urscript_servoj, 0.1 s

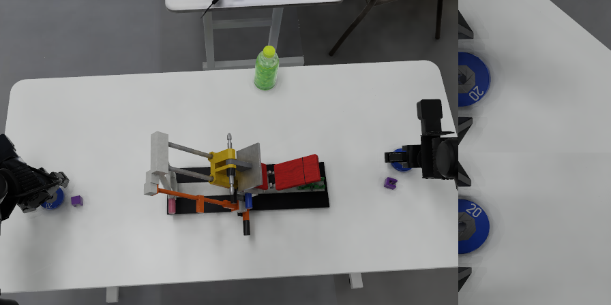R joints -48 -40 47 -47 -58 56 2, 542 -449 22, 34 0 -94, -2 -100 -1, 83. L joints -42 39 -32 -41 99 55 48, 498 455 20, 14 11 -98, 60 -80 0, 83. Camera 154 25 1107, 37 -2 -93, -6 -100 0
servoj([-0.8300, -0.7026, 0.8143, -0.8266, -1.0050, 0.9856, 0.0363]) # right
rq_move(56) # right
servoj([-0.7305, 0.6816, -0.5623, -0.7232, 1.7253, 0.9594, 0.8315]) # left
rq_move(57) # left

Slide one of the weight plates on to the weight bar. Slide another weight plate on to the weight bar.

servoj([-0.8572, -0.6563, 0.8458, -0.7318, -0.9623, 0.9431, 0.0839]) # right
rq_move(65) # right
servoj([-0.7653, 0.6540, -0.5966, -0.6489, 1.6798, 0.9490, 0.7683]) # left
rq_move(65) # left
